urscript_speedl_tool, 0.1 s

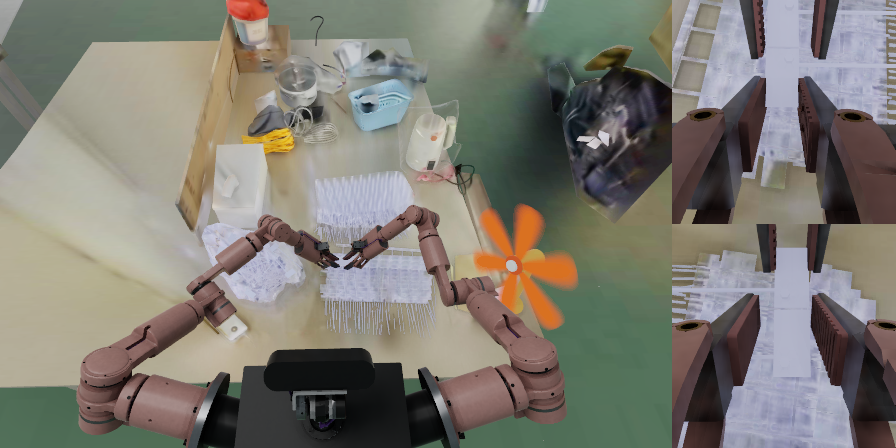R 39 1167 640, -58 81 -5, -8 0 100, 30. L -6 1165 640, 61 79 4, 8 -1 -100, 18. Camera 1267, 0 82 57, 100 0 0

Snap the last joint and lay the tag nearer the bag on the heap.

speedl(in_tool([-0.005, -0.007, -0.002, 0.00, 0.00, 0.00]), a=5) # right
rq_move(155) # right
speedl(in_tool([-0.045, -0.003, 0.020, 0.00, 0.00, 0.00]), a=5) # left
rq_move(225) # left
